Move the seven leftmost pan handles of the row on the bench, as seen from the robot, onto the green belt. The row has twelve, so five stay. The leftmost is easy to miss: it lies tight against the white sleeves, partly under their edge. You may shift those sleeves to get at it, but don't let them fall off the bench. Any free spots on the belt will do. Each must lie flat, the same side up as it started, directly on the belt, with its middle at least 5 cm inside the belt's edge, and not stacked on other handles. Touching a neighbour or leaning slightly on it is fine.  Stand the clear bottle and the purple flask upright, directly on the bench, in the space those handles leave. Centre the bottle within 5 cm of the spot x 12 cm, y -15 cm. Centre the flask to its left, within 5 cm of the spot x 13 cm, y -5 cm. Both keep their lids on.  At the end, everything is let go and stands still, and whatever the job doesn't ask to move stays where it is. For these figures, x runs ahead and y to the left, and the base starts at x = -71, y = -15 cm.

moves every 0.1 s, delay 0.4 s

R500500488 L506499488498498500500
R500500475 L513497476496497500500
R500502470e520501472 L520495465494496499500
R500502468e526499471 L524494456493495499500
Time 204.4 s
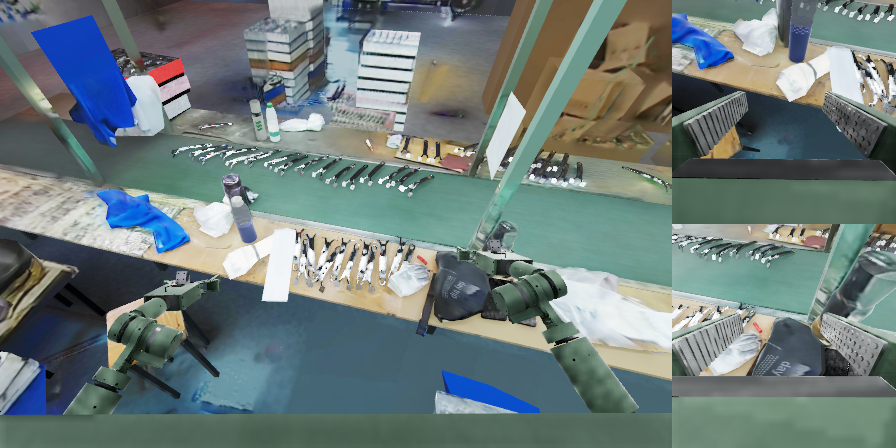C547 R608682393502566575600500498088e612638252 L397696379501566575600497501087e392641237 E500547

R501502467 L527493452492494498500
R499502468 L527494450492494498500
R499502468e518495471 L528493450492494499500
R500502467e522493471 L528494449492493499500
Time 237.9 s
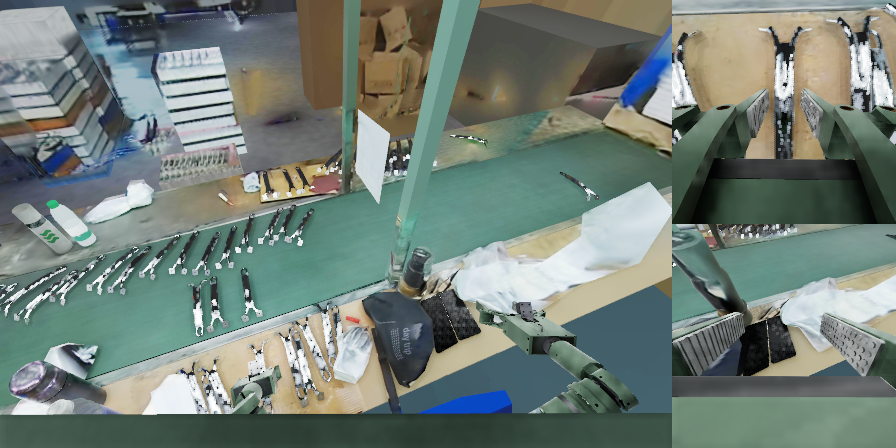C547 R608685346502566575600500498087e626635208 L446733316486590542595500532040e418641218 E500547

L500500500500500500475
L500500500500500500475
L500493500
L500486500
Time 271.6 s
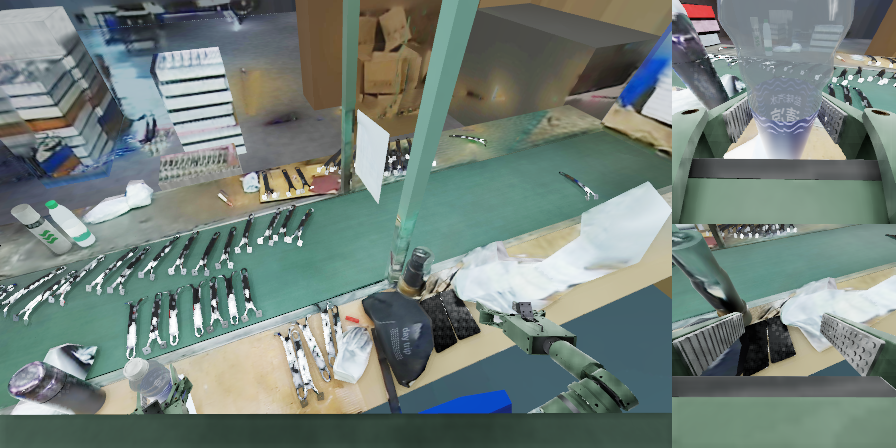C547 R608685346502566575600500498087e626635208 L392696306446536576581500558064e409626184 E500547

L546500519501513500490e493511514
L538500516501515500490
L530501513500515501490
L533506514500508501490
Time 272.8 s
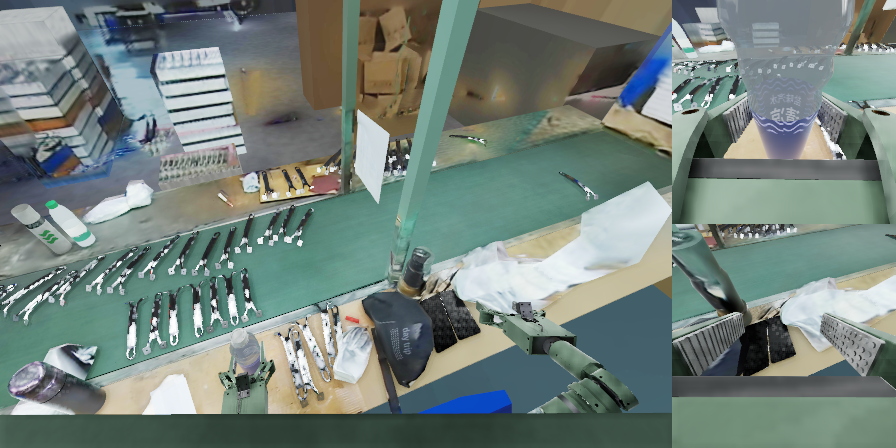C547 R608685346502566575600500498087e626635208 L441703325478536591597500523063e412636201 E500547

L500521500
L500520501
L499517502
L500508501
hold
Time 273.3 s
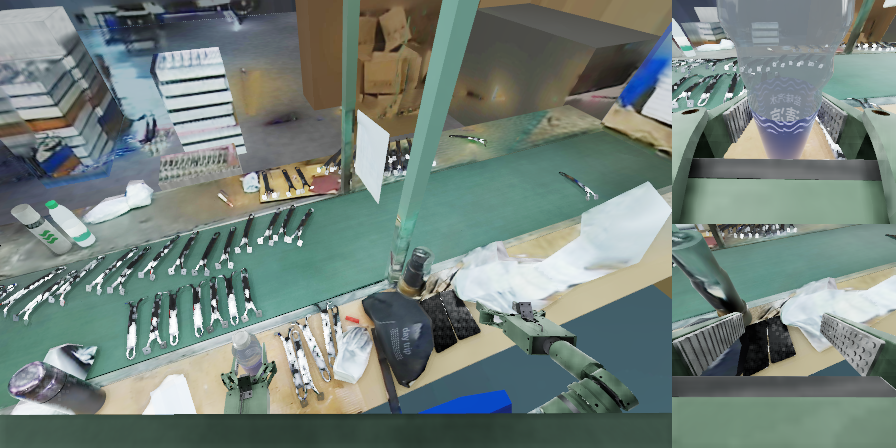C547 R608685346502566575600500498087e626635208 L441707325479536591597500523063e412637203 E500547

hold
hold
hold
L500500500500501500522
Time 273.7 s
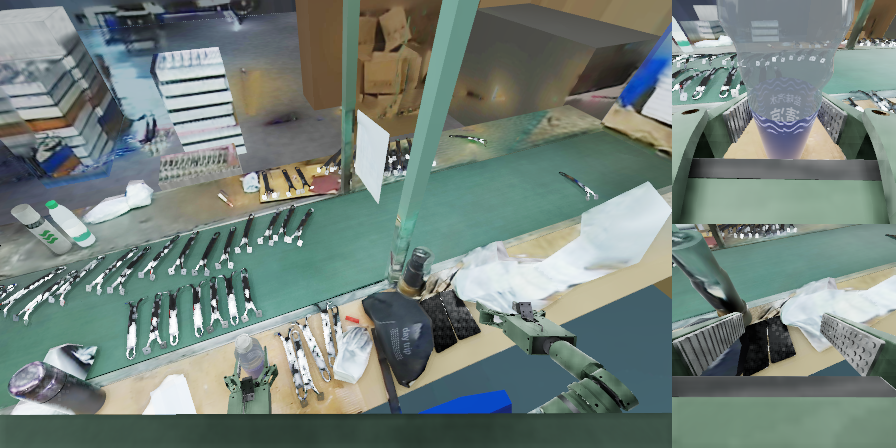C547 R608685346502566575600500498087e626635208 L441713326479536591597500523063e412639207 E500547

L500500500500501500522
L499501500500500500521
L499501500500500500509
hold
hold
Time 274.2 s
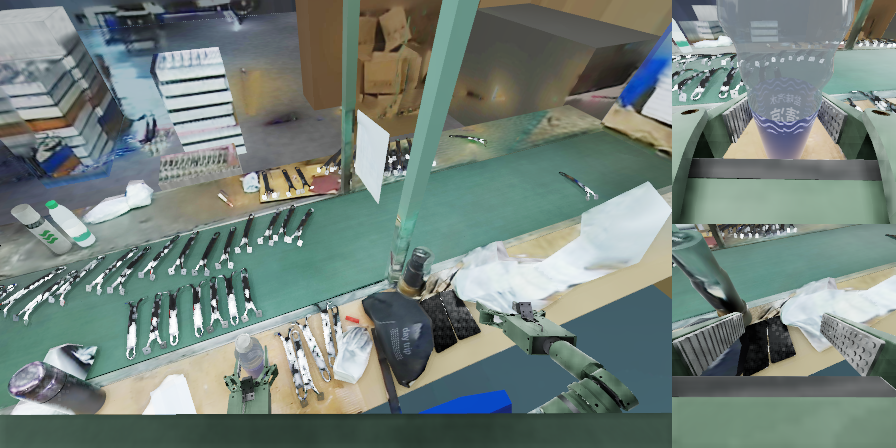C547 R608685346502566575600500498087e626635208 L441712326479536591598500522069e412639207 E500547

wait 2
L502498490
L505496481
L508493467
L510491457
L486491463499495500500
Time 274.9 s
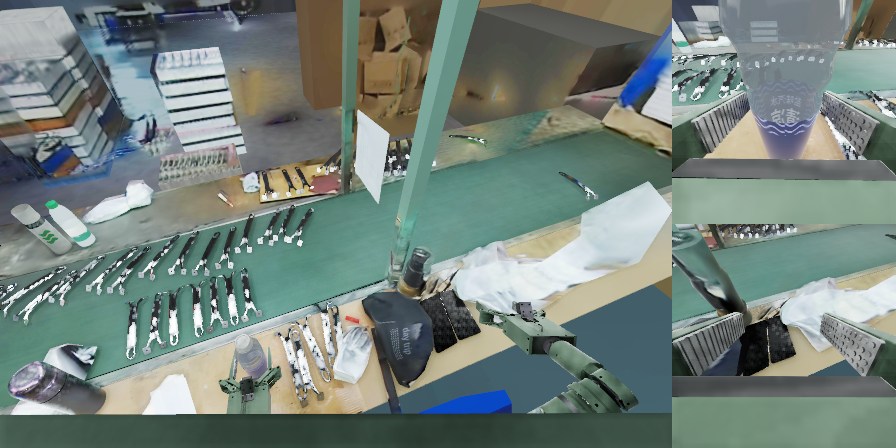C547 R608685346502566575600500498087e626635208 L441712324479536591598500522084e412638205 E500547

L462490472500491500500
L449492483500489500500
L442493492499487500500
L439492495500486500500e486496492
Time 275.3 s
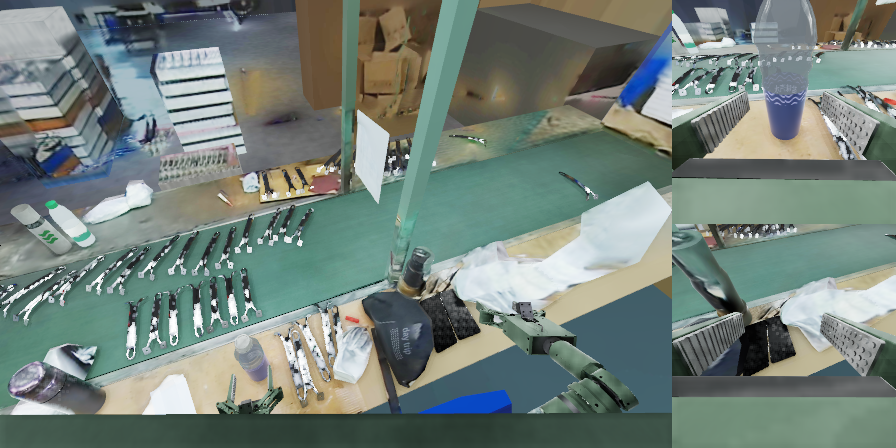C547 R608685346502566575600500498087e626635208 L441708310476536590597500525084e411635197 E500547

L439492496500486500500e485498494
L440492497500487500500
L439491495500487500500
L438491495500487500500
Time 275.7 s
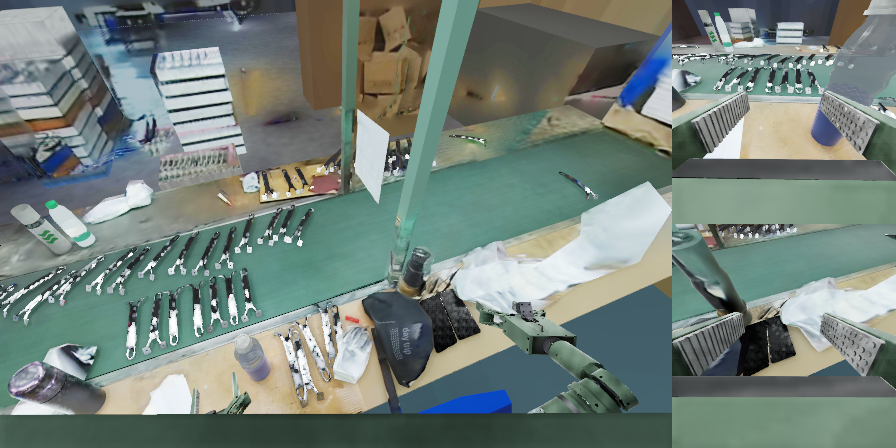C547 R608685346502566575600500498087e626635208 L419704305461536585591500541084e407631190 E500547

L438492496500487500500
L450493496500485500500
L462495496500484500500
L456495492500486500500e501504506
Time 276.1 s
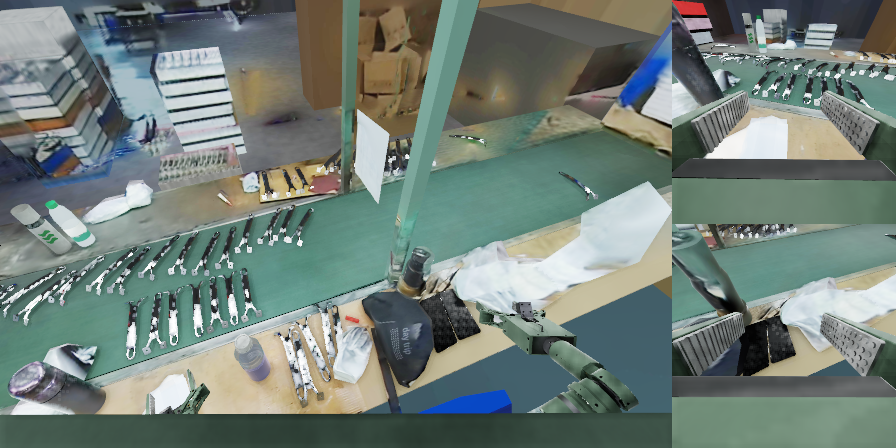C547 R608685346502566575600500498087e626635208 L393701303445536575581500559084e403630188 E500547

L448494487500490500500e487499498
L450495481500493500500
L453497475500493501500
L465499477500495501500
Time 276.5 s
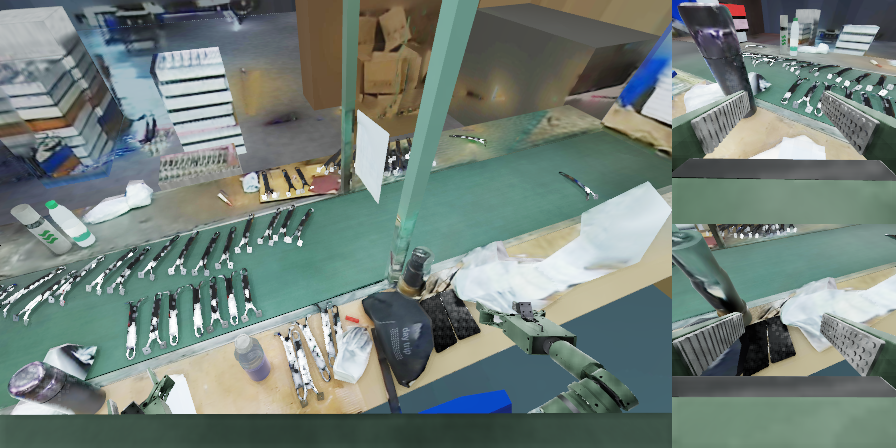C547 R608685346502566575600500498087e626635208 L368698300428536559564500577084e404629188 E500547

L476500482500497500500
L488500490
L498500498
hold
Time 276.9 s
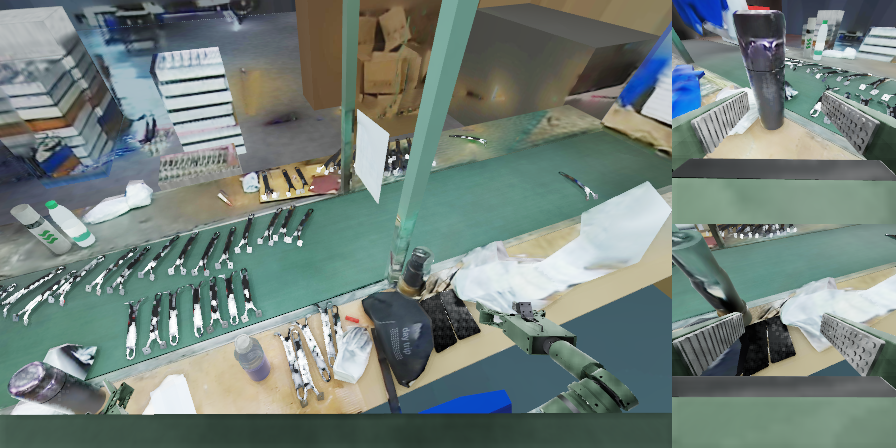C547 R608685346502566575600500498087e626635208 L349696291422535552556500583084e399627185 E500547

hold
L491504505
L482508509
L476509513
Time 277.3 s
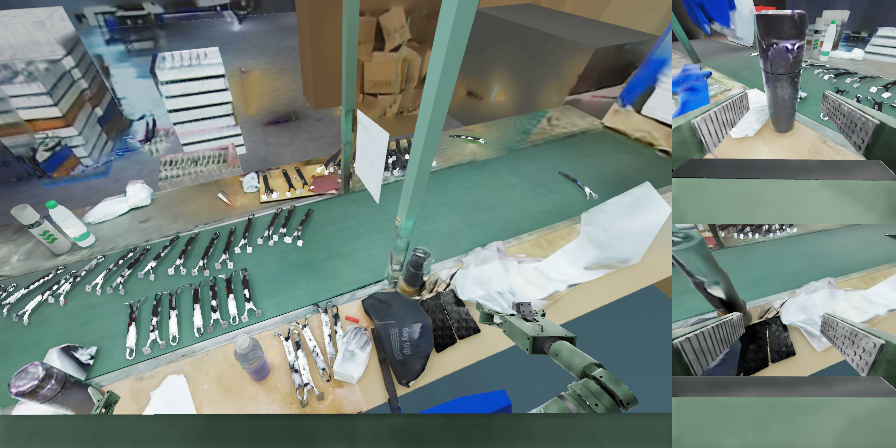C547 R608685346502566575600500498087e626635208 L346696289422536551555500584084e396626184 E500547

L474510514
L474510515
L474510516
L475510516
L476510516
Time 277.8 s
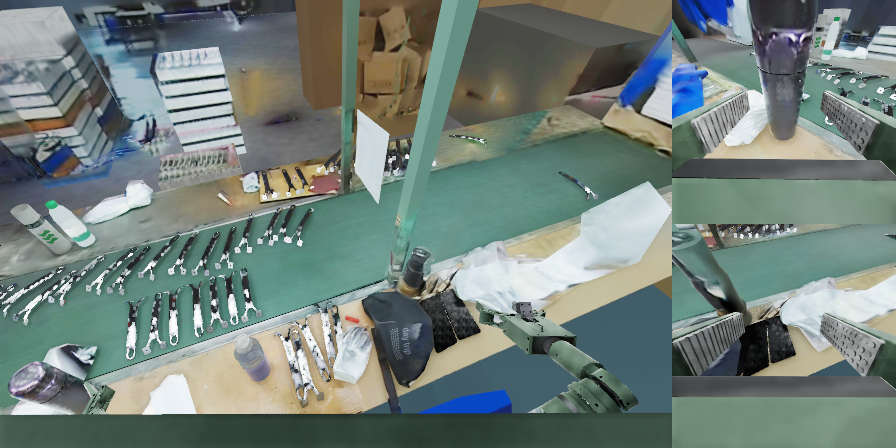C547 R608685346502566575600500498087e626635208 L337701294422536551555500584084e392629188 E500547

L482507512
L488504508
L494502504
hold
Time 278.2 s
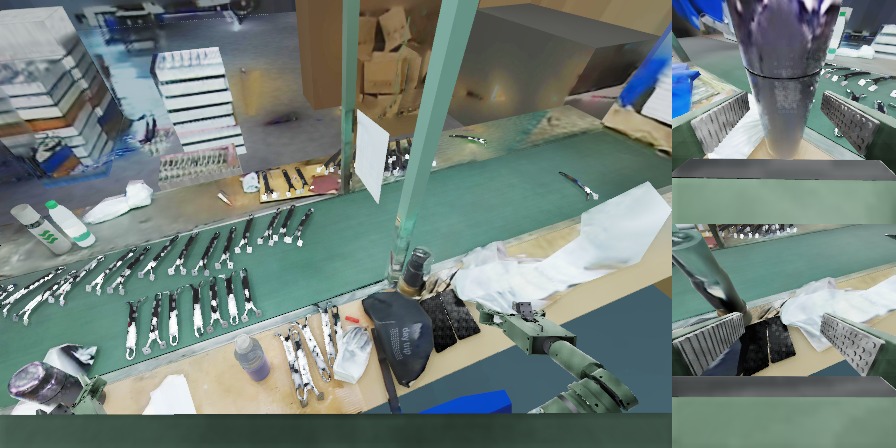C547 R608685346502566575600500498087e626635208 L327705300422536551555500584084e387632193 E500547

hold
hold
L500501500500500500460
L500500500500500500460
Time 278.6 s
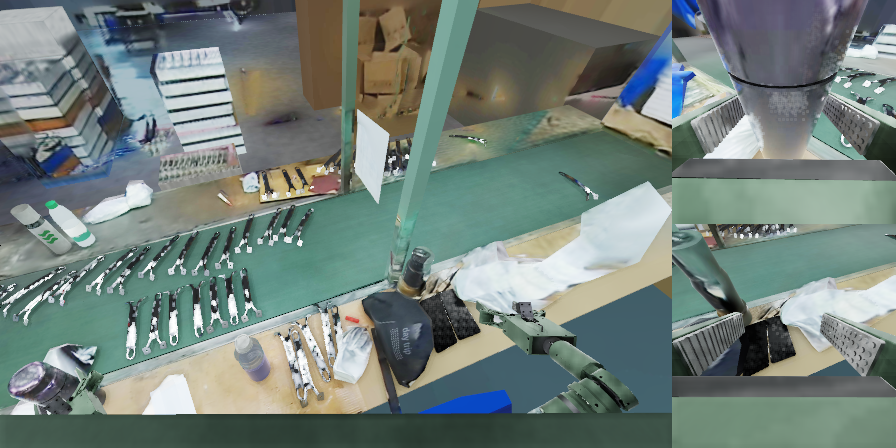C547 R608685346502566575600500498087e626635208 L323706302422536551555500584084e385633196 E500547

L500500500500499500460
L500500500500500500460
L500500500500500500460
L500500500500500500460
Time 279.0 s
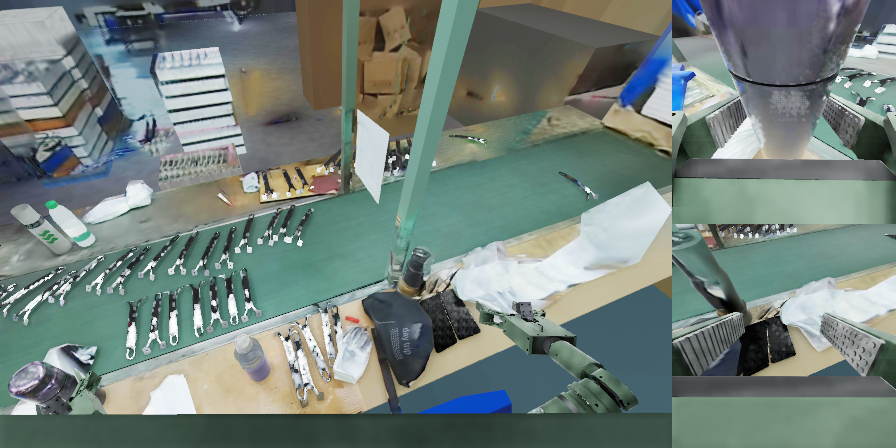C547 R608685346502566575600500498087e626635208 L323707302422536551555500584074e385633197 E500547

L500490500
L500480500
L505468500
L511459500
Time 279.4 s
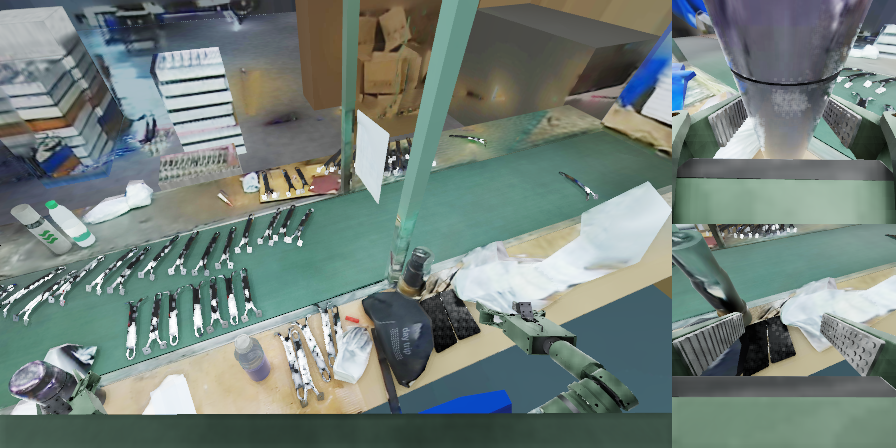C547 R608685346502566575600500498087e626635208 L323707302422536551554500584074e385633196 E500547

L528472502500504500490
L543486504500509500490
L550495505500512500490
L553499505500513500490
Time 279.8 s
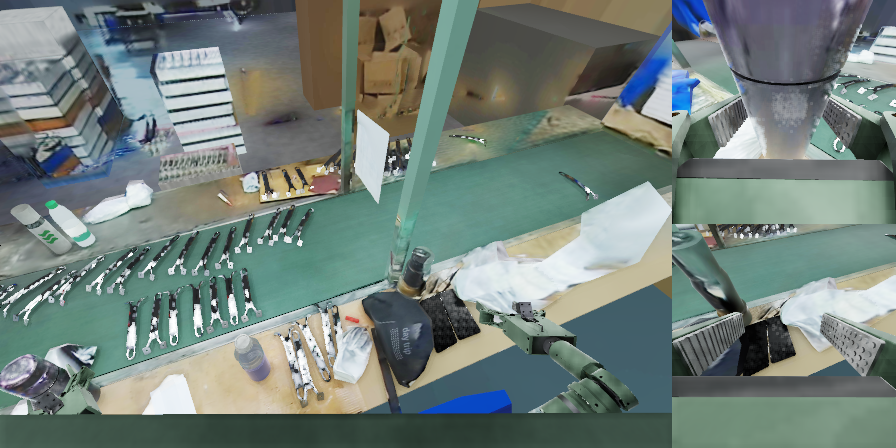C547 R608685346502566575600500498087e626635208 L325693303422536551555500584074e387630191 E500547

L555501505500513500490
L555501506500512500490
L554501506499512500490
L555501505500512500490
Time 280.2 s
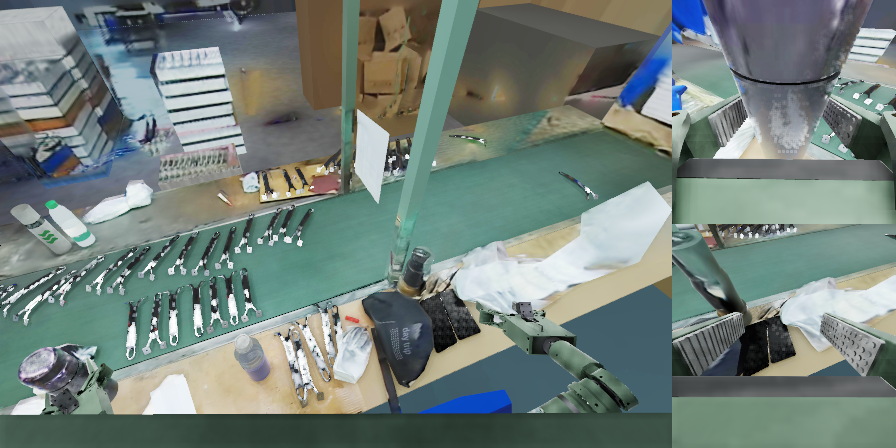C547 R608685346502566575600500498087e626635208 L347690305431536563568500573074e389627185 E500547

L554501505500511500490
L555501506500512500490
L553500506500512500490
L551500505500512500490
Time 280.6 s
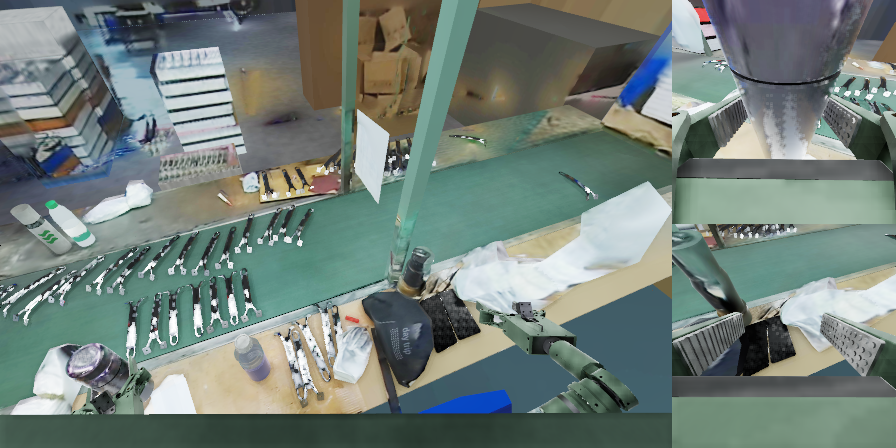C547 R608685346502566575600500498087e626635208 L368690307443536574579500561074e389625183 E500547

L543501504500515500490e482501504
L533501504500517501490e469498505
L536505504500509501490
L543510504
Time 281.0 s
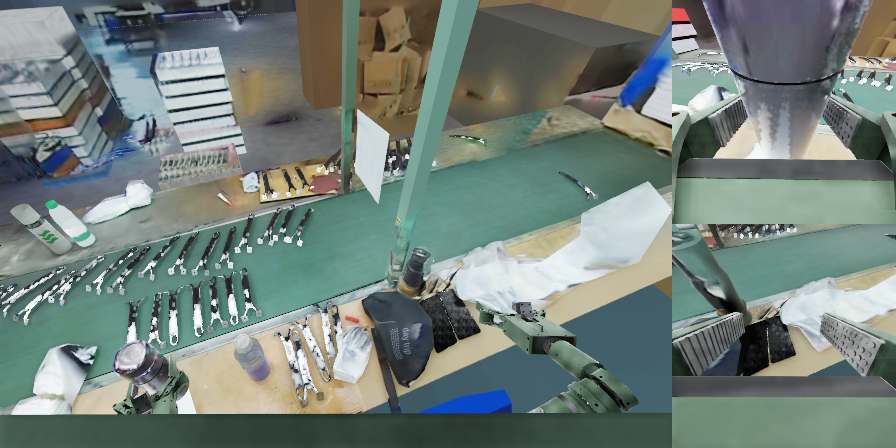C547 R608685346502566575600500498087e626635208 L394691310459536584590500544074e389626183 E500547

L532514504
L517516503
L506509502
L501501501
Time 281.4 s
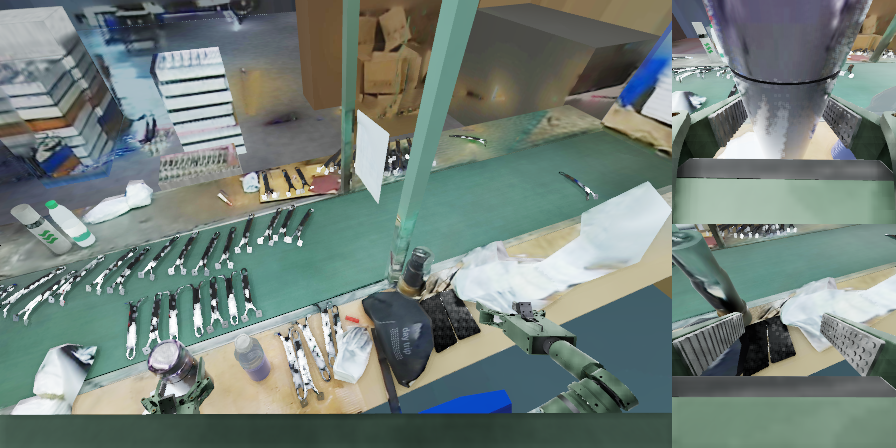C547 R608685346502566575600500498087e626635208 L409693311471536589595501530074e387627185 E500547

hold
hold
L500511501
L500521501
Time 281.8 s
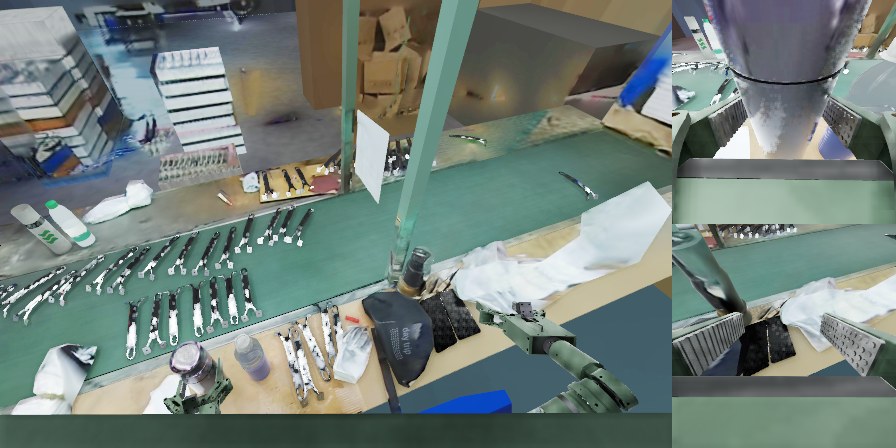C547 R608685346502566575600500498087e626635208 L415698312472536589595500530074e393631189 E500547

L500520501
L500517501
L500509501
hold
hold
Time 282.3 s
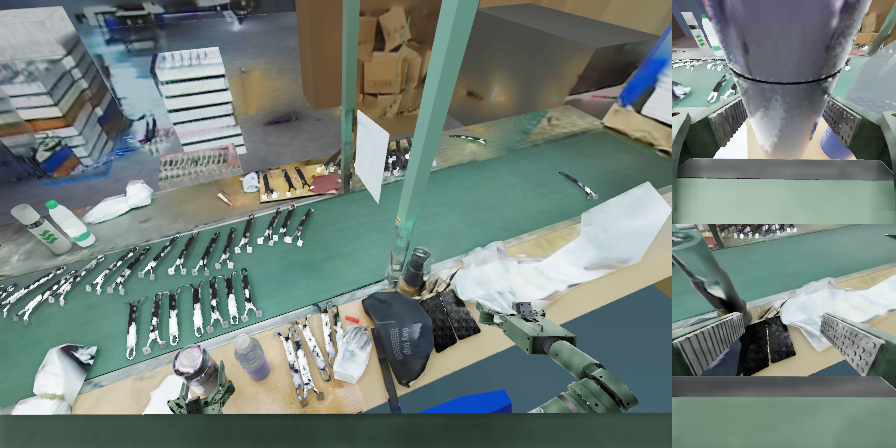C547 R608685346502566575600500498087e626635208 L415704312472536589595500530074e394632192 E500547

hold
L500500500500500500514
L500500500500500500512
L500500500500500500511
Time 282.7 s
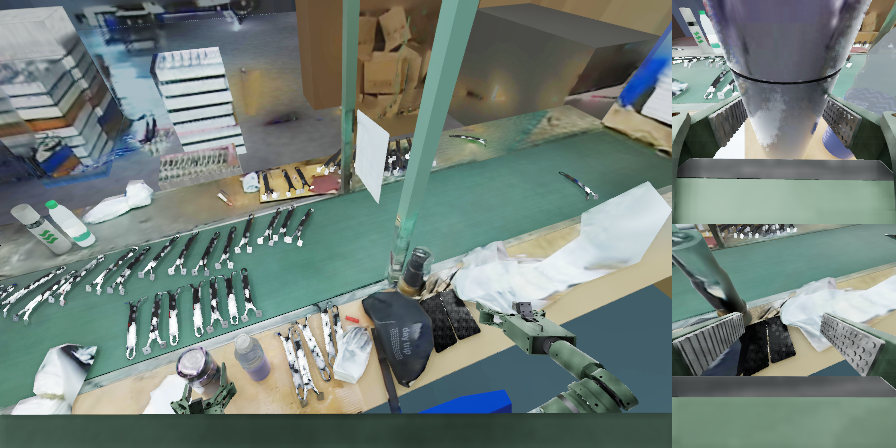C547 R608685346502566575600500498087e626635208 L415706312472536589595501530074e394634194 E500547

L500500500500500500507
hold
hold
hold
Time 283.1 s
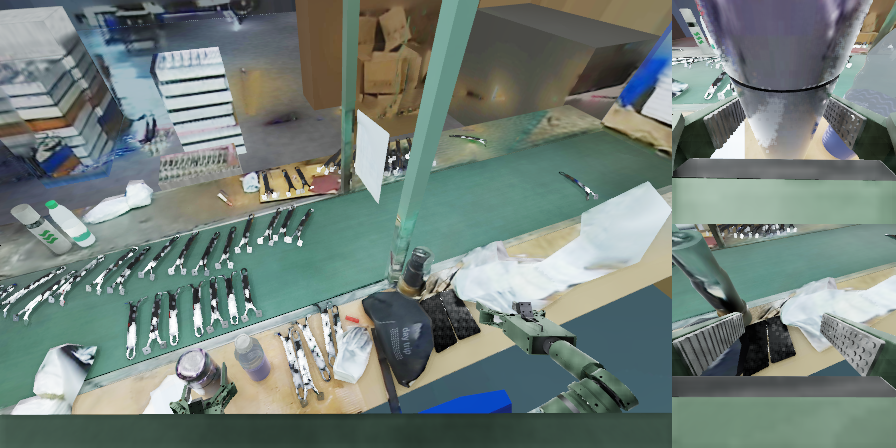C547 R608685346502566575600500498087e626635208 L415706312472536589595501530082e394633193 E500547

hold
L503499492
L505497484
L509495473
L511493464
L513492460
L514492458
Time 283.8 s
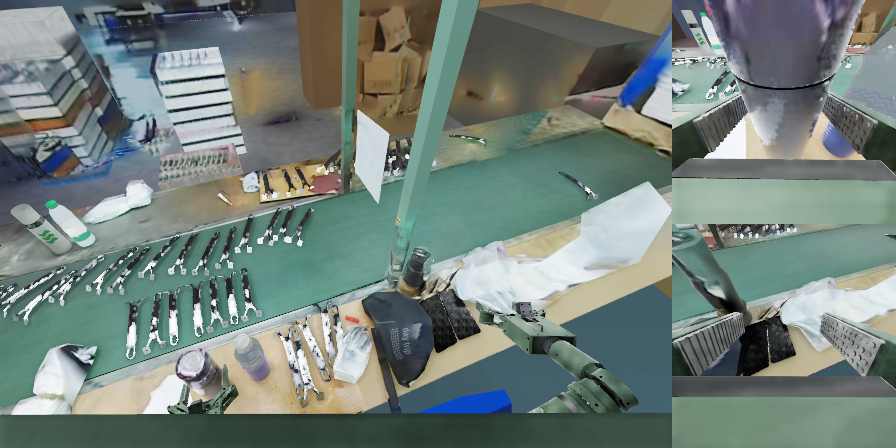C547 R608685346502566575600500498087e626635208 L416705309471536589595501530083e394632191 E500547

L511494466
L508496475
L504498487
L502500497
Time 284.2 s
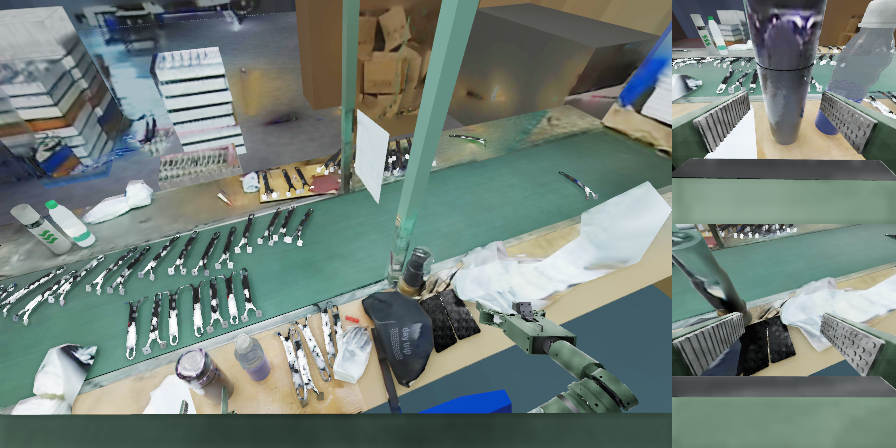C547 R608685346502566575600500498087e626635208 L421701293471535589595501531083e395628185 E500547

hold
Le496502502
Le496502502
hold
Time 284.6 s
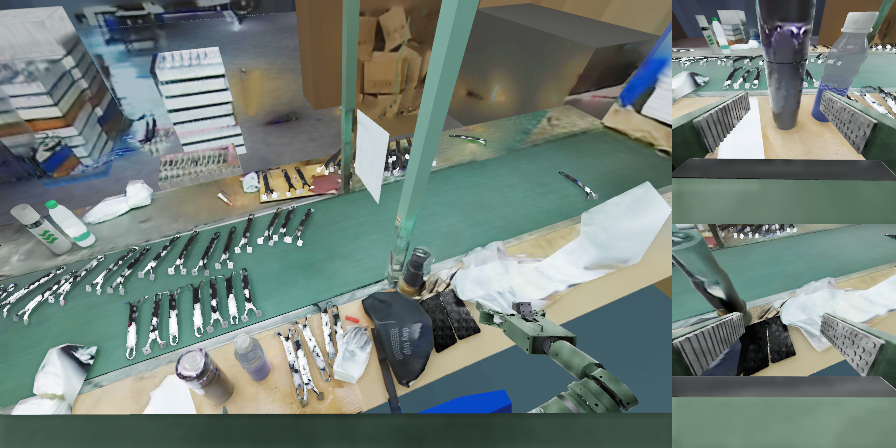C547 R608685346502566575600500498087e626635208 L423700287471536589595501530083e395625181 E500547

hold
hold
hold
hold
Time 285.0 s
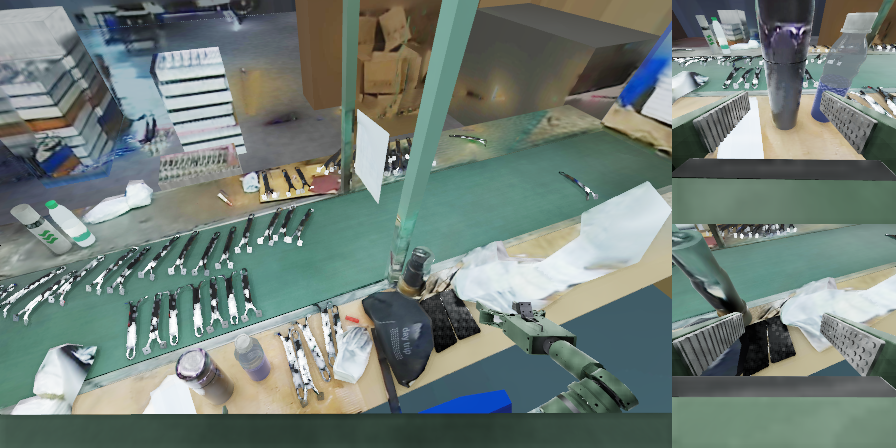C547 R608685346502566575600500498087e626635208 L423700287471536589595500531083e395626182 E500547

hold
hold
hold
hold
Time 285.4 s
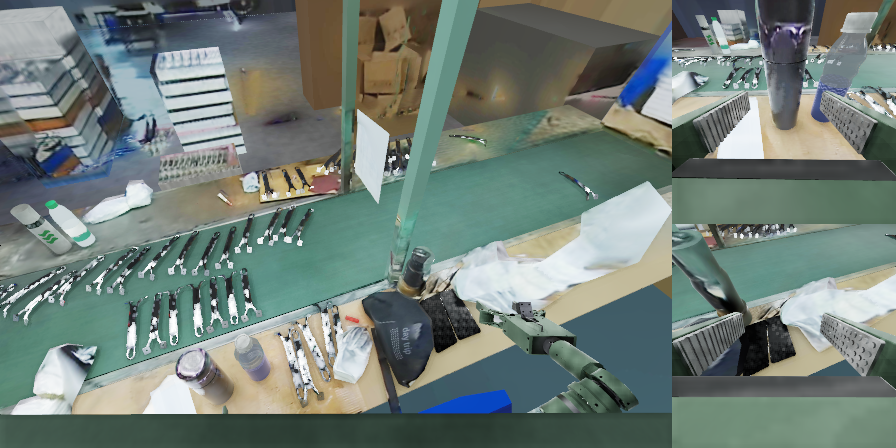C547 R608685346502566575600500498087e626635208 L423700287471536589595500530083e395626182 E500547

hold
hold
hold
hold
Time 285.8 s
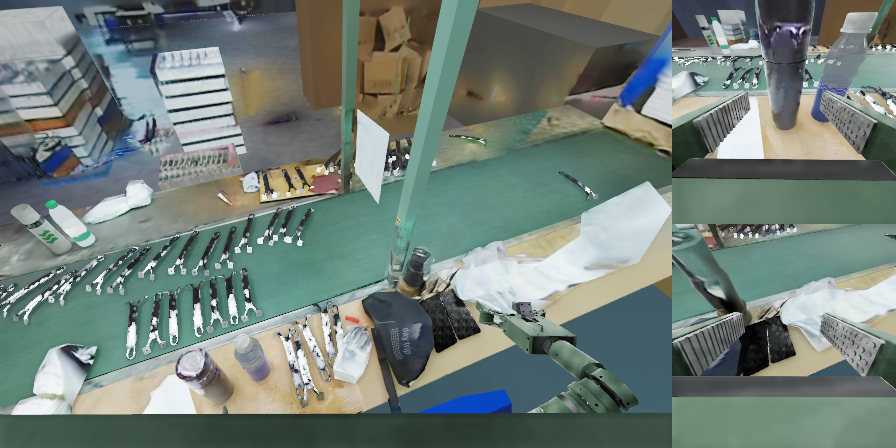C547 R608685346502566575600500498087e626635208 L423700287471536589595501530083e395626182 E500547

done
